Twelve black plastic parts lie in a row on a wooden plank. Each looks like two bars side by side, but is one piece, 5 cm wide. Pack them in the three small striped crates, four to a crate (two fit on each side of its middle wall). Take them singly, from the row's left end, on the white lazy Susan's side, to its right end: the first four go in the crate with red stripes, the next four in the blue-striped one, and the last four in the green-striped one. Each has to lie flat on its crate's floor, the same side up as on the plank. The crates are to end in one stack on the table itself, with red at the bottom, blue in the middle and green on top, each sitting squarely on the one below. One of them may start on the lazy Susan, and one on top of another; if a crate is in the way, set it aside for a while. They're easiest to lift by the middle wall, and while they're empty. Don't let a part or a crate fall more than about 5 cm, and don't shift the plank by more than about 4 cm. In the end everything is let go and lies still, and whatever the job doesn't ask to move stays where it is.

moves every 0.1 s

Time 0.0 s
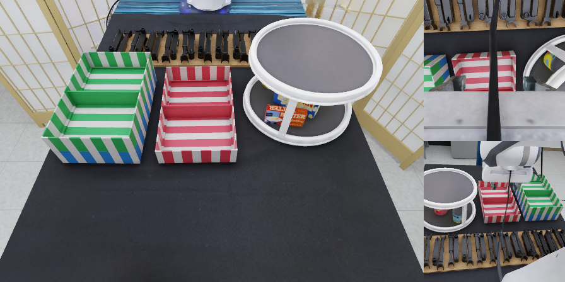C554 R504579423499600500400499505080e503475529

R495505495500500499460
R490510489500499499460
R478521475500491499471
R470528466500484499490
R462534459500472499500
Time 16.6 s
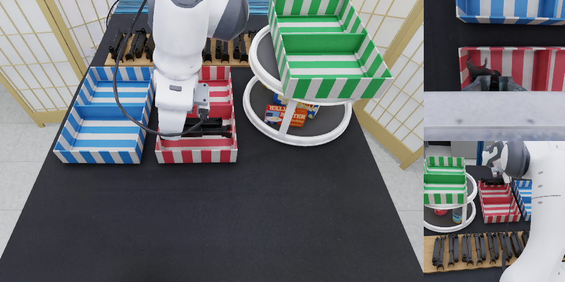C554 R482617353482598500501500400015e497521463

R501498500
hold
hold
hold
hold
hold
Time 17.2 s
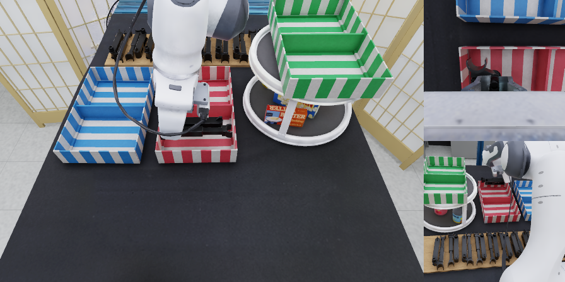C554 R482616353482598500501500400015e497522463

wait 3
R499509501
R499519501500501500490
R499536500
R499545498
R499534498
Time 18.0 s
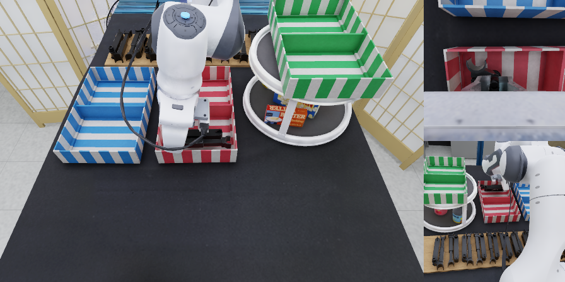C554 R482631354483599501500501400015e496528461

R499519498
R499503498499500500514
R500501499499500500511
R500502500500500500508
hold
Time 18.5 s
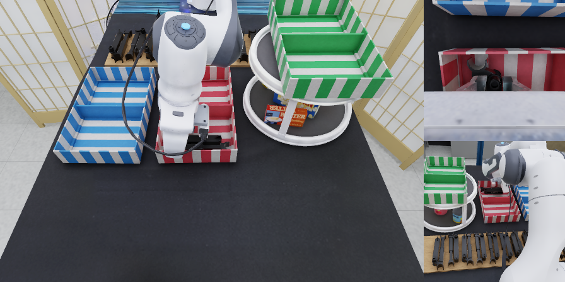C554 R482634353483599500500500400025e496530460

hold
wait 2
R500492499
R500482499
R503468509
R507462519
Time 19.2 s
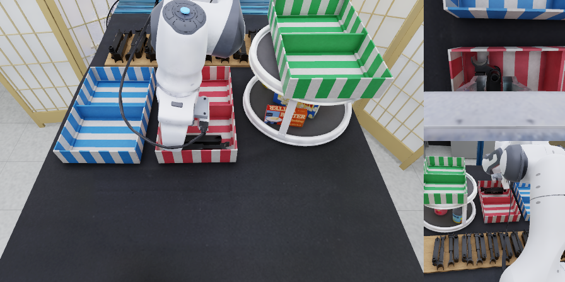C554 R482625354483599500500500400025e497524463

R517475541500500500506
R523490557499500501506
R527505568499504501500
R524504567499509501500
R521502565500515501500
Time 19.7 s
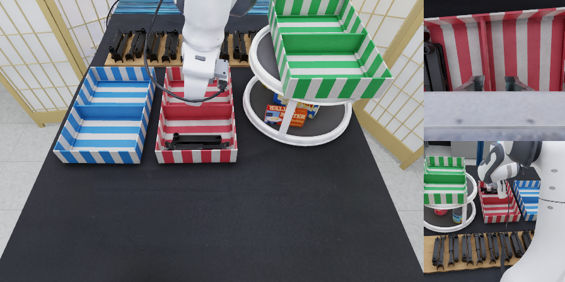C554 R494621380483599501494500400030e501503476

R521504566500521500500
R520504567499525500500
R517504568499526500500
R514504569500526501500
R512505569500527500500
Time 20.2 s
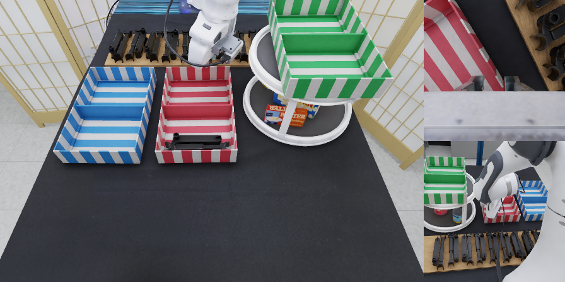C554 R505624418485598510446500416030e506488492

R518505565499527500500
R525504563499527500500
R541502554500526500500
R551501547500526500500
R558500538500527500500
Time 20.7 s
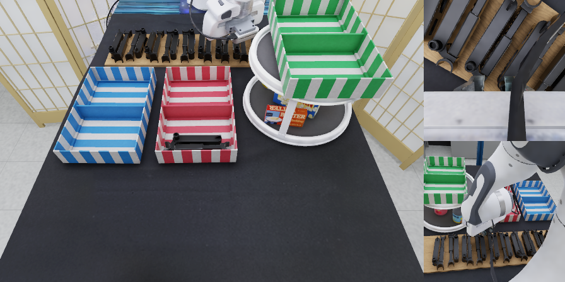C554 R524626446492598516411500453030e511482504

R559500536500527500500
R560499531500527500500
R562499529500526500500
R564499527499522500500
R563500525500518500500
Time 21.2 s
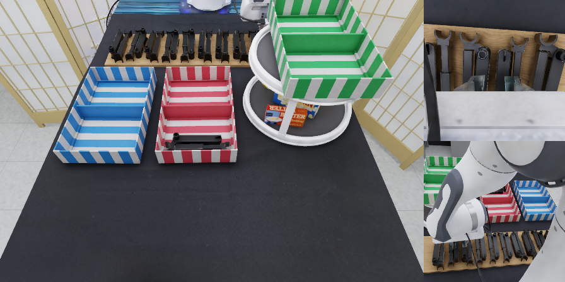C554 R557625461499599517400499498030e519482509

R559501521500511500500
R554500517500505499500
R539500512
R526500509
R509501503
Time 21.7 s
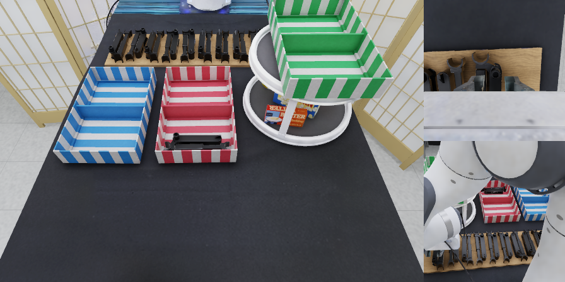C554 R579625468501599517400501505030e527484509

R502500500
hold
hold
R499505503
R499509505
R499516504
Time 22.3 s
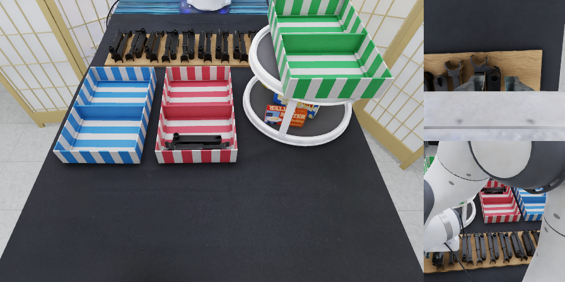C554 R579627469501598517400500505030e528485507

R500518501
R500515499
R500511499
R500505500500500501469
R500502500500500501469
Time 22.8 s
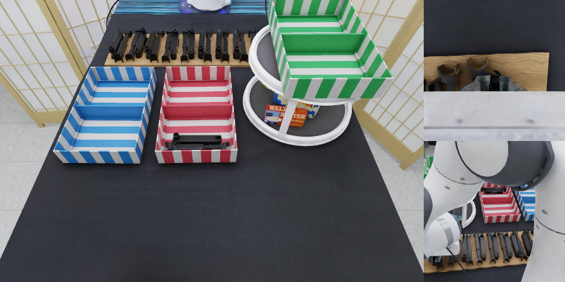C554 R579633470501598517400500505016e531488503

R500500499500500500484
R499500500500500500486
R499501500500500500486
R500501501500500500486
R500500500
hold
R500492500
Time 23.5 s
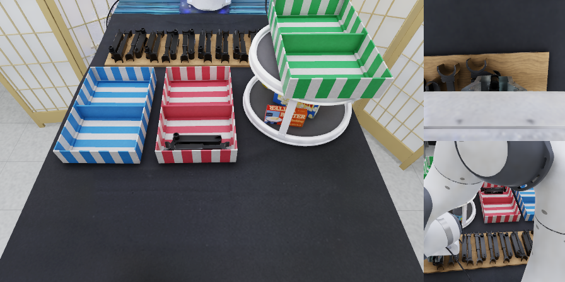C554 R579633469501598517400500505015e530487504

R500483500
R495462501
R491448502
R471454501
R453469500
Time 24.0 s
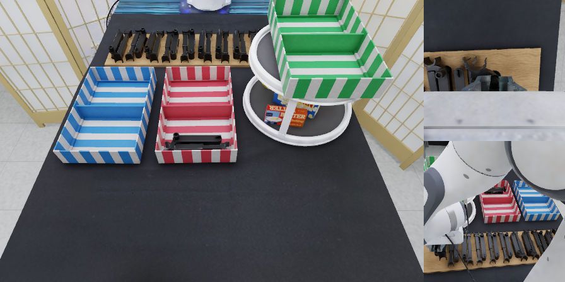C554 R572614469501599517400500505015e519478519

R436493498
R434501496
R434506491
R435506484
R438504475
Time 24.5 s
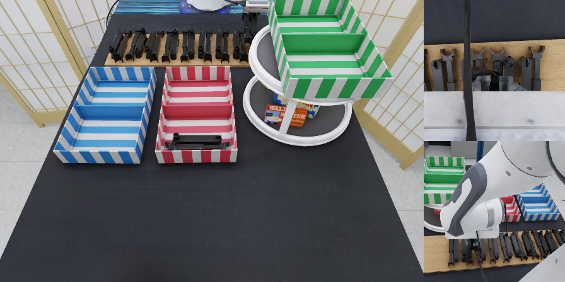C554 R538615464501598518400500506015e509476525

R441504470
R446503461
R449502455500498501490
R456500448500486501490
R461499446501475501490
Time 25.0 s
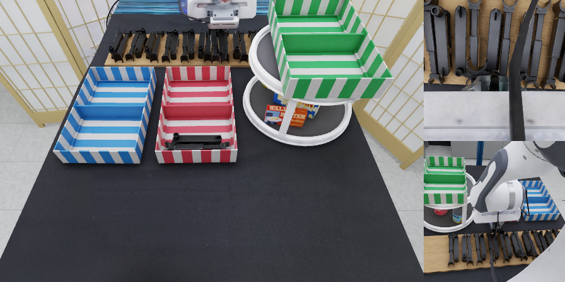C554 R511616442498599516400500491015e505479513

R466499443501467500490
R466499441501461500490
R469500439501459501490
R471501439501459501490
R475501437500460501490
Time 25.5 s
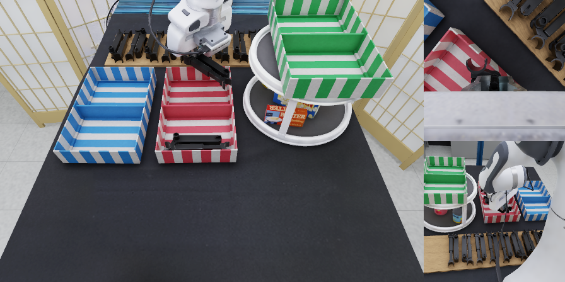C554 R495616411487599511433499426015e504488494

R476500437500460500490
R478500435501459500490
R480501435501460500490
R482501438500470500490
R484500443500479500490
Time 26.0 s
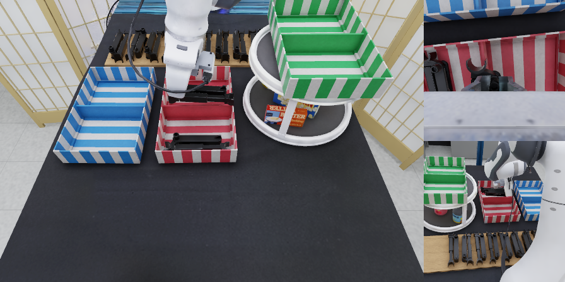C554 R484616378483599500495499400015e499500478

R489500460501490500490
R494500473
R498500490
R499499497
R499499501
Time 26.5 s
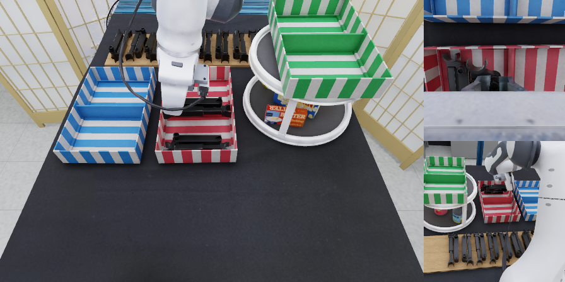C554 R482617369483599500500500400015e497507472

hold
hold
hold
hold
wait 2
R499510500
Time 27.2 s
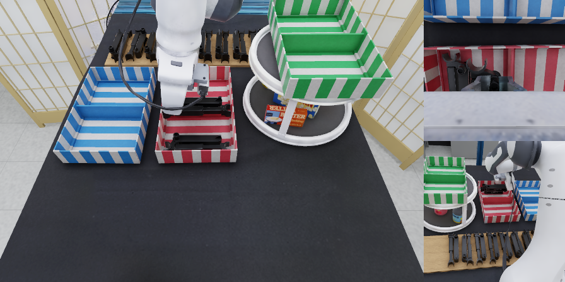C554 R482617369483599500500500400015e497508471

R498520500500499500490
R498536499
R499543498
R499533497
R499519497
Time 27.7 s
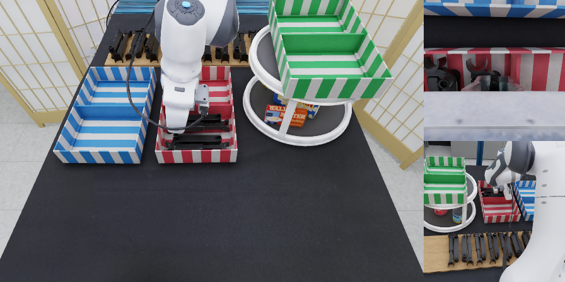C554 R482634369484599500501500400015e496516466

R499504498500500501514
R499501499500500501511
R500502499500500501508
hold
hold
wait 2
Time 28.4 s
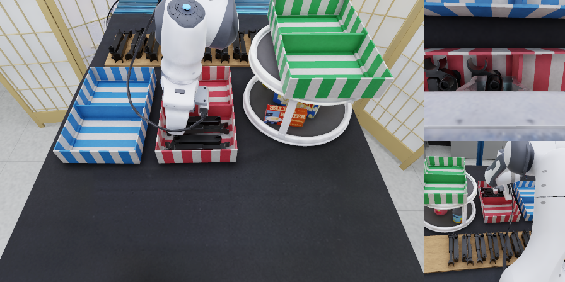C554 R481634369483599500501500400025e496517466

hold
hold
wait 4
R499491500
R499483500
R504468509
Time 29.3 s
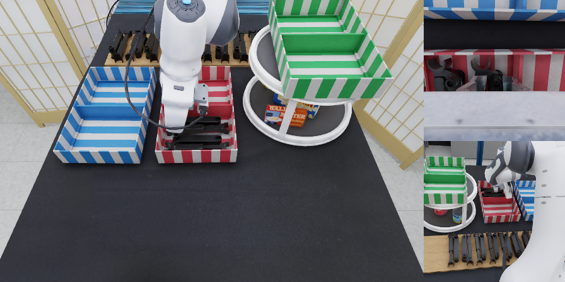C554 R481630369483598499500499400025e497514468

R510461517
R522472536500503500492
R529489550500506500492
R533505561500516500500
R530506561500526500500
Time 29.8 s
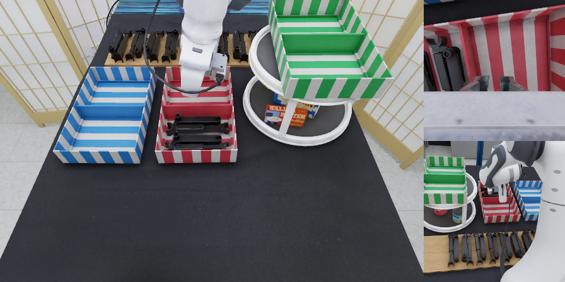C554 R494622390483598503482500402018e502498480

R526504561500531500500
R526504563500534500500
R520505566499535500500
R516504566499535499500
R516504566499535499500
